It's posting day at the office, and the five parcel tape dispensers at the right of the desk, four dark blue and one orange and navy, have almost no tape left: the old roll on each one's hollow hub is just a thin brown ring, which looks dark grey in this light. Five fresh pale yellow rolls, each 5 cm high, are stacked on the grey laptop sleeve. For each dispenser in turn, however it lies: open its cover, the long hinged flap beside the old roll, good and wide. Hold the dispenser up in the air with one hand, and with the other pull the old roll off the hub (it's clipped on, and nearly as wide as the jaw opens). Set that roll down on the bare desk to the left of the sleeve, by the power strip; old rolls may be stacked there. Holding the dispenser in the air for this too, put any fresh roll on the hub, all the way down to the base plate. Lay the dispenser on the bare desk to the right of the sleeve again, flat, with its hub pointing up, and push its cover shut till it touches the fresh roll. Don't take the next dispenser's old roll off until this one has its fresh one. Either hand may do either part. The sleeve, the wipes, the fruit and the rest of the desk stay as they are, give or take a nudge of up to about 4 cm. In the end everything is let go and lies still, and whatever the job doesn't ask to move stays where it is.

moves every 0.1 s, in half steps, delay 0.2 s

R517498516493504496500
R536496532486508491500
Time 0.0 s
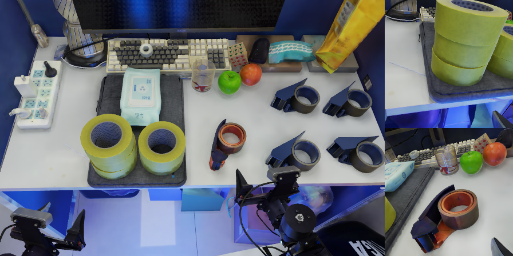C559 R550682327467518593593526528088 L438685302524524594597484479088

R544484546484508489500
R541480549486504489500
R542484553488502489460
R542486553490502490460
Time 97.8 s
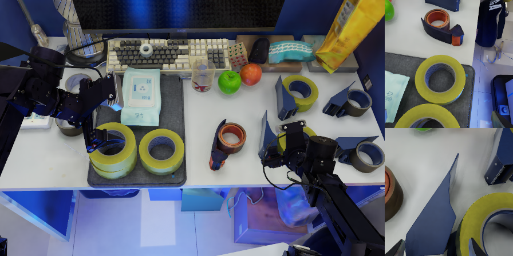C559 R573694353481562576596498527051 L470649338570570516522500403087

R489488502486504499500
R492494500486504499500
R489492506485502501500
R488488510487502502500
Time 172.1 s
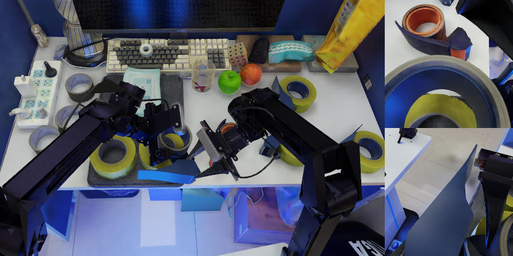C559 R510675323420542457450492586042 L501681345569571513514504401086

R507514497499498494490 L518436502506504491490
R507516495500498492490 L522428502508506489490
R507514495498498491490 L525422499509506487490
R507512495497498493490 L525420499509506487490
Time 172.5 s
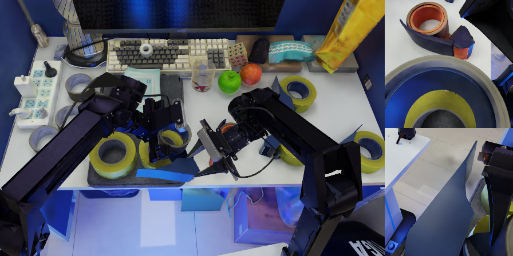C559 R510675323420542458449490586042 L500677346566574514515506401086

R495488497495502505490 L501438506507500497490
R494484499496502507490 L496444509
R494486501498502508490 L494468511
R496490501499502506490 L492486509
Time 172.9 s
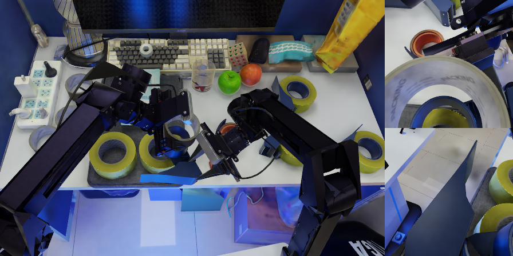C559 R511678322423546456448494585041 L505664345570570514511508401086

R498494502 L492494509
R498496502 L494492511
L493492513504496499490
L493492513504496499490
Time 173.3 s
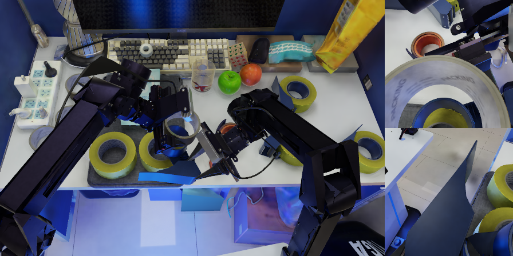C559 R511677322422544456449494586041 L505663344570571513511507401086

L493492513506498499490
L496492509
L497494505
L499494504
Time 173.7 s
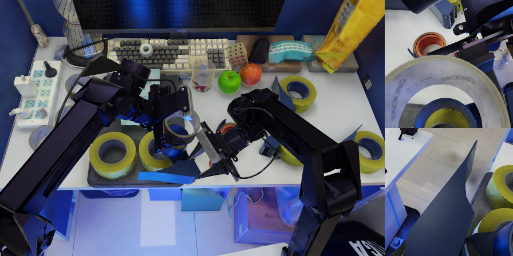C559 R510677322422544456449493586041 L504663345570570514512508401086

hold
hold
hold
hold
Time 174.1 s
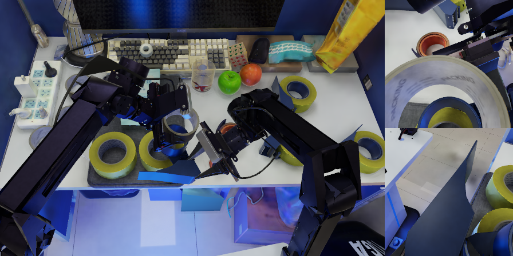C559 R510677322422544456449493586041 L504663346570570515513509401086

L481498492500492498490
L462498484500482498490
R518500493498506498490 L445494481501472496490
R533500486495512495490 L436492483503468496490
R536500485493514494490 L432498482503466496490
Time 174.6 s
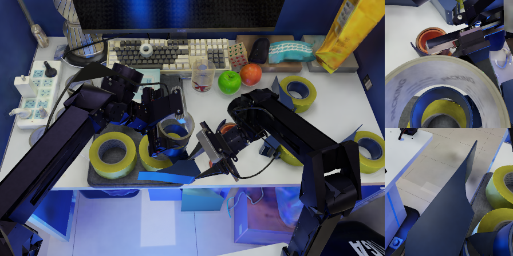C559 R511677322421544457449493586041 L498663342569570521521509403086

R531504486493512493490 L432500482503464496490
R524504491495510493490 L432504482501464494490
R520506492497508493490 L432506484501466494490
R520508492497506493490 L432510484501466496490
